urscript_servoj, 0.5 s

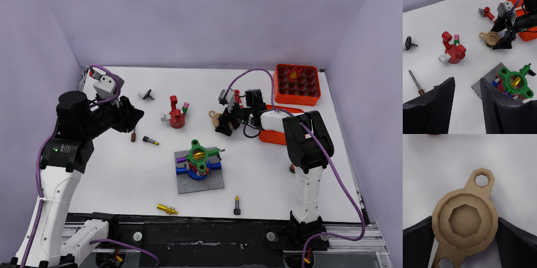R joints 16 121 71 6 -41 -30, 442 -70 36, 33 78 -52, 91 -41 -4, 68. L joints -6 55 66 -30 27 -1, 284 196 339, 79 -54 -31, -52 -84 15, 30. Camera -166 15 965, 51 0 -86, 0 -100 0
servoj([0.2808, 2.1181, 1.2345, 0.1093, -0.7155, -0.5174]) # right
rq_move(57) # right
servoj([-0.1108, 0.9537, 1.1445, -0.5323, 0.4660, -0.0126]) # left
rq_move(166) # left

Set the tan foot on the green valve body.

servoj([0.2833, 2.0815, 1.2739, 0.0858, -0.6924, -0.4990]) # right
rq_move(176) # right
servoj([-0.1108, 0.9537, 1.1445, -0.5351, 0.4633, -0.0126]) # left
